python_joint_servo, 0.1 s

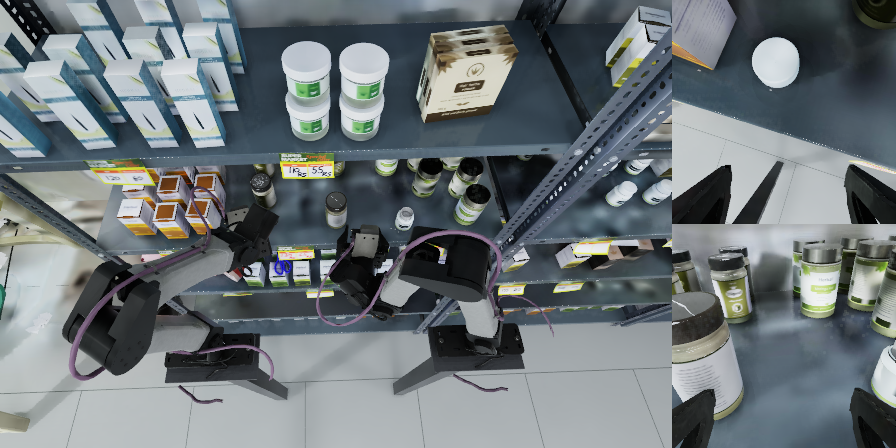R joints 69 116 33 52 73 31, 270 -57 74, 98 -11 -15, -11 -99 -3, 73. L joints -32 75 33 -28 -27 -43, 251 243 57, 49 22 -84, 30 -95 -7, 63. Camera -158 25 905, 48 -2 -88, -4 -100 0
right.servo_j([1.206, 2.022, 0.580, 0.916, 1.270, 0.538])
right.gripper.move(0.073)
left.servo_j([-0.556, 1.303, 0.567, -0.486, -0.463, -0.753])
left.gripper.move(0.063)

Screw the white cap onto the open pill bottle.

right.servo_j([1.108, 1.749, 0.442, 0.365, 1.178, 0.889])
left.servo_j([-0.534, 1.498, 0.650, -0.387, -0.644, -1.026])
